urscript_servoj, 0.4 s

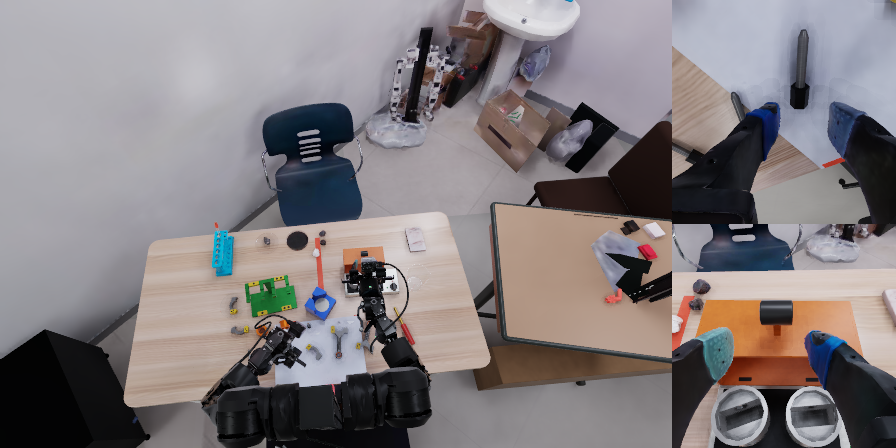R joints 15 17 -26 73 24 -19 -11, 433 -159 152, 93 -3 -38, -3 -100 0, 46. L joints -13 -30 50 86 -30 4 78, 180 133 21, -7 6 -100, -63 -78 0, 30. Camera -42 -37 1251, 50 -3 -87, -11 -99 -2
servoj([0.2632, 0.3007, -0.4512, 1.2692, 0.4222, -0.3366, -0.1836]) # right
rq_move(131) # right
servoj([-0.2215, -0.5160, 0.8773, 1.5007, -0.5155, 0.0690, 1.3629]) # left
rq_move(175) # left

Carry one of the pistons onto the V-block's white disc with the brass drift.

servoj([0.2352, 0.3157, -0.4525, 1.3248, 0.4141, -0.3597, -0.2102]) # right
rq_move(130) # right
servoj([-0.2333, -0.5126, 0.9139, 1.4483, -0.5285, 0.0723, 1.3068]) # left
rq_move(176) # left
